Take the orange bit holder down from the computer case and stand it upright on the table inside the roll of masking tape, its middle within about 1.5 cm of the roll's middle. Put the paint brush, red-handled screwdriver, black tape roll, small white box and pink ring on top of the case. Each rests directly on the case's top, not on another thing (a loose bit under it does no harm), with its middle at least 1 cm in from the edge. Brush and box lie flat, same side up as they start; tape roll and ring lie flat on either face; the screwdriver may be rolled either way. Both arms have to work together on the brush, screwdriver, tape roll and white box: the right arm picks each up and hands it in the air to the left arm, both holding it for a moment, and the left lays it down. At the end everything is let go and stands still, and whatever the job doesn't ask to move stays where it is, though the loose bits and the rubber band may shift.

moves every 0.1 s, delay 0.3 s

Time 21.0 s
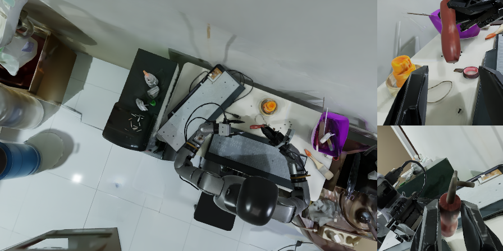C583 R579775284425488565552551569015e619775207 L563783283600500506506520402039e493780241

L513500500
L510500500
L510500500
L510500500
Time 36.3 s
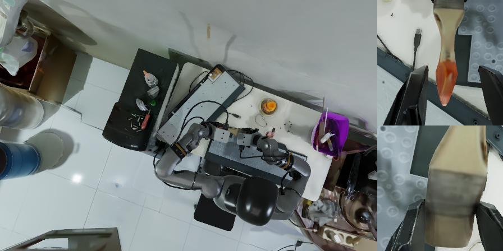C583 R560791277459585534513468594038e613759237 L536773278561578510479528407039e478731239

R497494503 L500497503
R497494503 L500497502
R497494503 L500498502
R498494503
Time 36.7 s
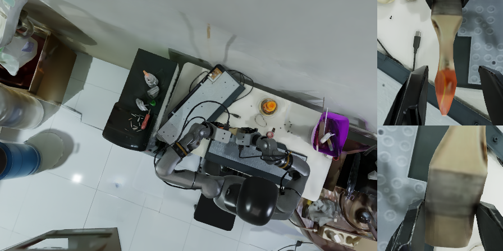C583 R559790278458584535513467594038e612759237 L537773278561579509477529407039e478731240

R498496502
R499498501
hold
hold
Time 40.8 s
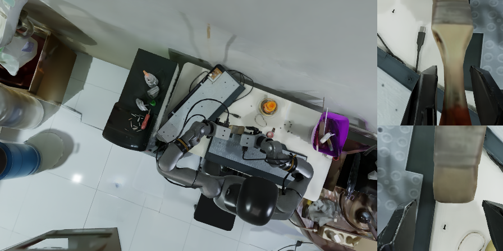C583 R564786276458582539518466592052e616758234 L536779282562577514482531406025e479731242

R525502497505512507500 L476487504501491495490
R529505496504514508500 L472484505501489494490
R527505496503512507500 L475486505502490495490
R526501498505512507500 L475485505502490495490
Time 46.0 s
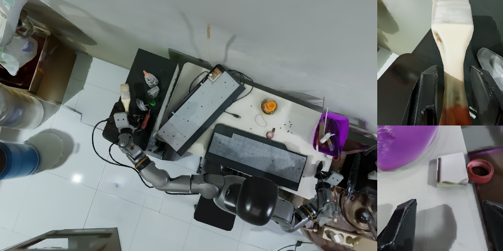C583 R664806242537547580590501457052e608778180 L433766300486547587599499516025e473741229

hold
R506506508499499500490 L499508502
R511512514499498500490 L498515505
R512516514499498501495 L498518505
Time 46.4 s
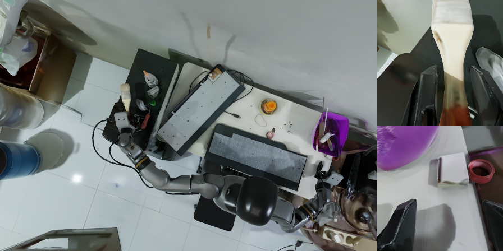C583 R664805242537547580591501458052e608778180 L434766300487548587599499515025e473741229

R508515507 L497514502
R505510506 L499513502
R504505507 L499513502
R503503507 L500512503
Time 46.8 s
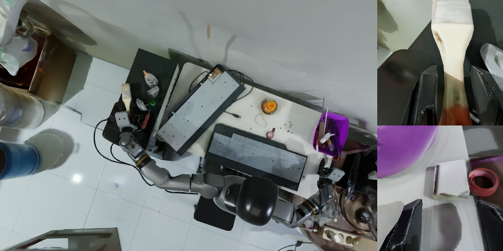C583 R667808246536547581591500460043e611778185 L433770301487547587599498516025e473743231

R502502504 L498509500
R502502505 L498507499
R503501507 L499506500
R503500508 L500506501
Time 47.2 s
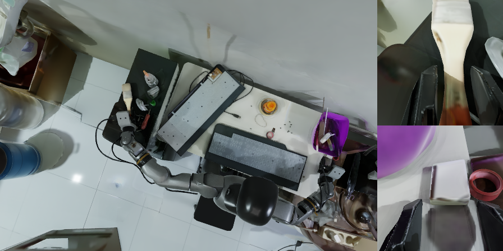C583 R669810248535548580592500460043e613778188 L433774302487547587599498516025e474745233

R503501507 L500506500
R503501507 L500506499
R502501505500500501460 L500506499499501501514
R501501503500500501460 L500506499498501501514
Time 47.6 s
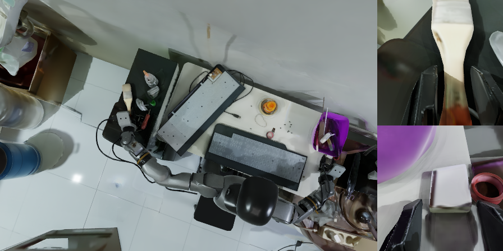C583 R669810250535548581592500460043e614778189 L433776302486547587599498516025e474746233

R500501502500500500467 L499505498498500501511
R500501502500500500467 L499502499
R500500502500500500467
R500501502
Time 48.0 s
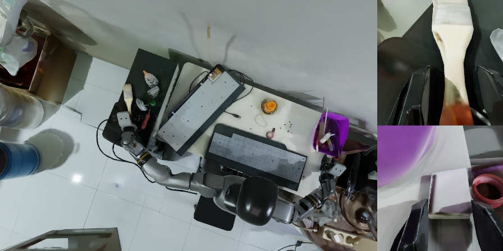C583 R670810251535548580592500460033e614778191 L433777303487546588599498516037e474747233

R499501501
R500501501
R500500500
hold
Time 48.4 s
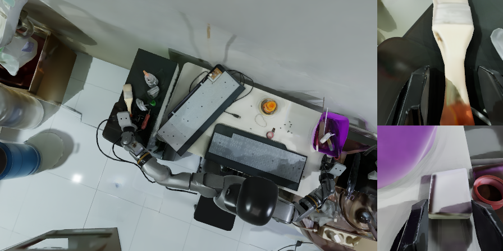C583 R670810252535548581592500460033e614778191 L433777303487547587599499516037e474747233

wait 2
R499495497 L502491495
R497490493 L503482491500501500500
R493489480 L512474490502505499500
R490487472 L521468493505509499500
R483485477503496500490 L529473496505513499500
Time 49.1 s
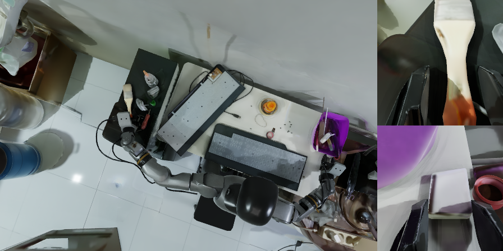C583 R670810251535549580592500460033e614777190 L433777300486550585599502515037e474746232

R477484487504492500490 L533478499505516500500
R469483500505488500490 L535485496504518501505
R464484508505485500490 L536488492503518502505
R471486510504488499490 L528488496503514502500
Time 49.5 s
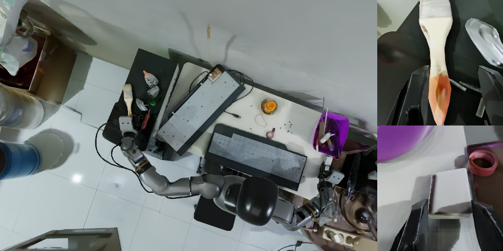C583 R665808242533550580592500462033e610777181 L439771296494551586600501506037e473741223

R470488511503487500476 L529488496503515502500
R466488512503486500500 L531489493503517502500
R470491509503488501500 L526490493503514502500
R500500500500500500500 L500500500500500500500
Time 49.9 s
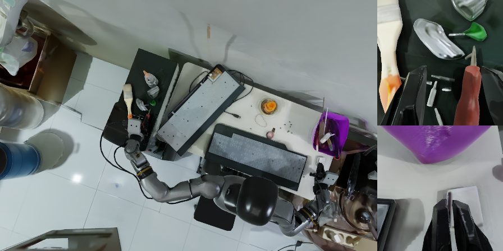C583 R656804243522548585597500475004e607776177 L449770293509551585599501489041e473740218

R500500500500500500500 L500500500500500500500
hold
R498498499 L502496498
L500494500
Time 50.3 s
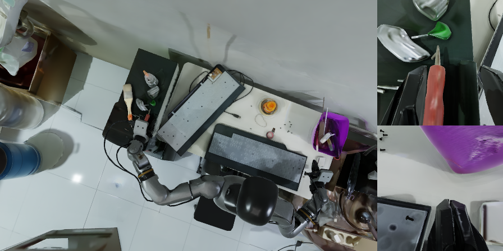C583 R648802246512546588599501486000e606775175 L457769291520553583597502475041e473739215

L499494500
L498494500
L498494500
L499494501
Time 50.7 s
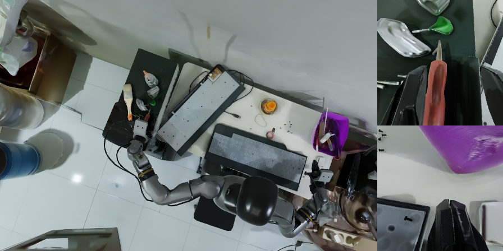C583 R648802246512546588599501486000e606776175 L457770291520553582597501475041e473739215

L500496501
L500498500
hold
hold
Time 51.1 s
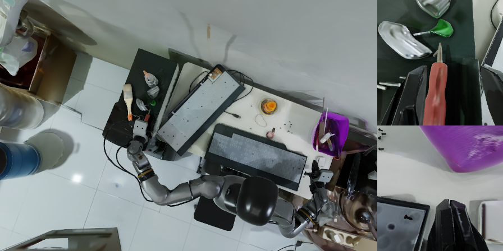C583 R648802246512546588599501486000e606775175 L457769291520552583597502475041e473739215

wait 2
R506502489500503500540
R511504480500506501540
R514505476500507501540
R512506479500507502520
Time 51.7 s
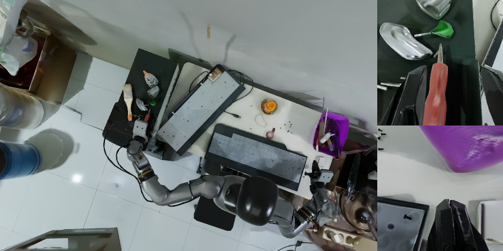C583 R648801246512546588599500486005e606775175 L456769290520552583597502475041e473739215

R511504484500505501507
R508504487500504501500
R507504489500504501500
R506504491500504501500
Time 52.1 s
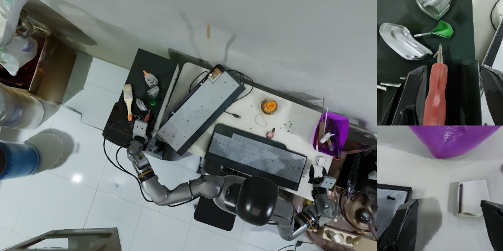C583 R651802239517547587598500481050e605775173 L456769290520552583597502475041e473739215

R506504492500503501500
R506504492500503501500
R506505491500503501500
R505504492500503500500
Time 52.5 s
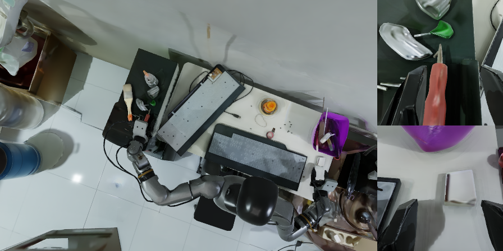C583 R654803236521547586597500477050e604774172 L457769290520552583597502475041e473739215

R503504494
R501503497
R501503497
R501503497
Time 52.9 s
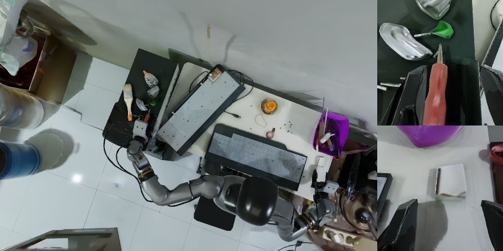C583 R656804233523547585597499475050e604774172 L457769290520552583597502475041e473739215

R501503497
R500502498
hold
hold
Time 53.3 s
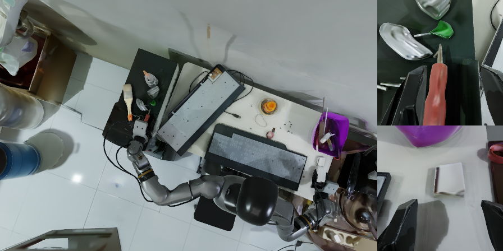C583 R656804233523547585596500474050e604774172 L457769290520552583597502475041e473739215

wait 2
R502505508
R504510514
R505513517
R504512513
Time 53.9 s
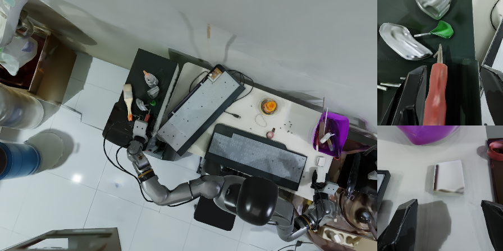C583 R656805233524547585596500473050e604774172 L457769290520552583597502475041e473739215

R503510510
R502508509
R502505507
R502504507
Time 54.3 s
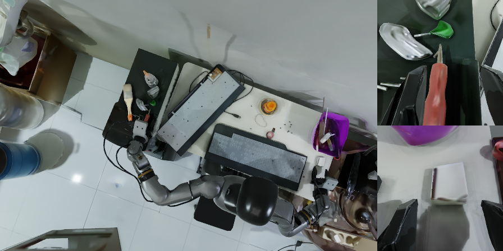C583 R658808237524547585596501473050e606776176 L457769290520552583597502475041e473739215

R502503508
R502503509
R501502507
R501502505
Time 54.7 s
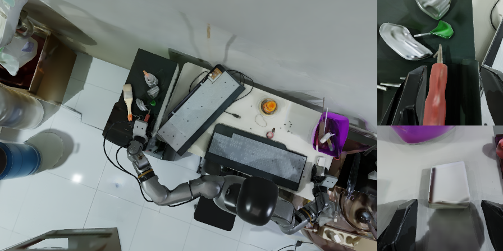C583 R658810239524547585596501472050e607777178 L457769290520552583597502475041e473739215

R500501505
R500500504500499500460
R500499503500499500460
R500499503500499500463
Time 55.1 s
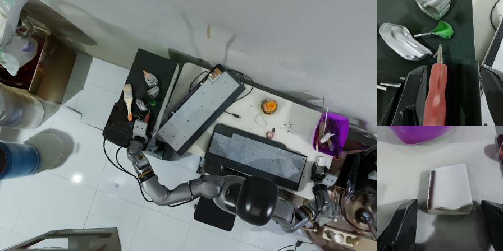C583 R659811241524547585596501472050e608778180 L457769290520552583597502475041e473739215

R500499503500499499467
R500499503500499499467
R500500502500499500467
hold
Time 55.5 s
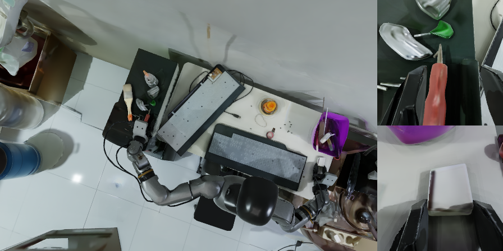C583 R659811241524548585596501472033e608778180 L457769290520552583597502475041e473739215

hold
hold
hold
R497485501 L511498498500506501500
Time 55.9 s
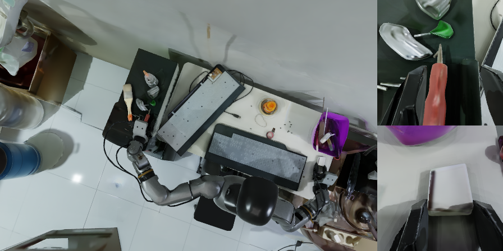C583 R659811242524548585596501473033e608777180 L457769290520552583597502475041e473739215

R495470501501499500490 L522496495500512503500
R496468501 L522496495500513503500
R485473506503494501490 L524496495500514504500
R474478509504490502490 L527496494500515504500
R475483508504490501490 L523496495500513503500
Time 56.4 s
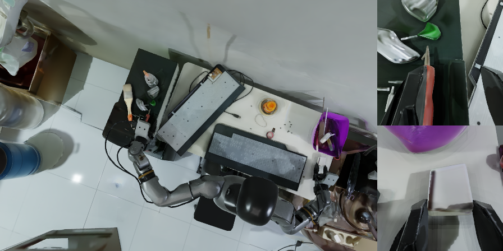C583 R658806242522548585597500475033e608776178 L461768289526552581595503468041e474739214

R471486510504489501490 L523496495501513503505
R466488511504487502490 L525496494501515504505
R464490511504486503490 L527497494500515504500
R463490511504486503490 L527497494500515504500
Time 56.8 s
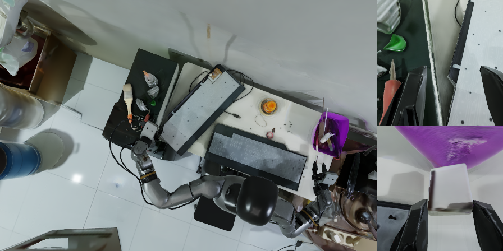C583 R651799244513545588599501484033e608775175 L469767287537553576588506453042e474738212

R461490511505485503490 L529497493500516504500
R462490511505486503490 L527497493501515504500
R462490511505486502490 L527498493501515504500
R460489511505485502490 L528498492500516504500
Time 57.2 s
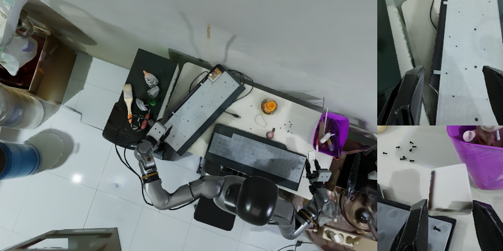C583 R641796248500543590600503499033e607774174 L477766286546554570580509440046e474737212

R462490510504486502490 L526499493500515503500
R462490509504485502490 L527499493500515503500
R459490509504484502490 L528499493501516503500
R462491509504485502490 L527499493501515504500
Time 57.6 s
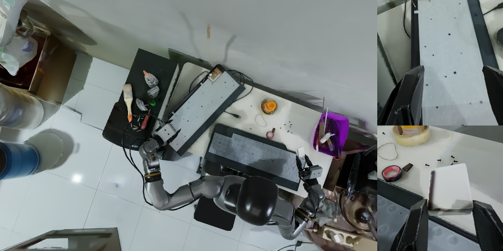C583 R626793252481538591598503519033e606775174 L488765283558556559565512425046e474736211

R461490509505485501490 L527500493501515504500
R459490508505484501490 L528501492500516504500
R462491507504485500490 L526501493500515503500
R461491506504485500490 L526501492500515503500e498504508
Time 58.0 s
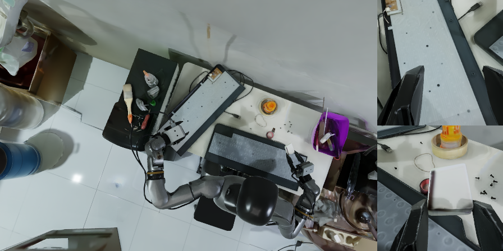C583 R614790256464533587593504537033e606775175 L498764280566558548550515415046e474735213

R459492506504484500490 L527501492501515503500e498504509
R461493506503485500490 L525502493500514503500
R460493505503485500490 L525503492500514503500
R459493505503484500490 L527503492500515503500
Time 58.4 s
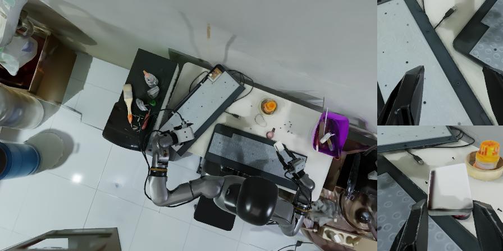C583 R601786259449528581585501553033e608776178 L508765278572560535532516407046e474735216

R461493504503485500490 L525502493501514502500
R460493504503485500490 L526502494501514502500
R458493503503484499490 L526502494502514502500
R461493503503485500490 L525503494501513502500
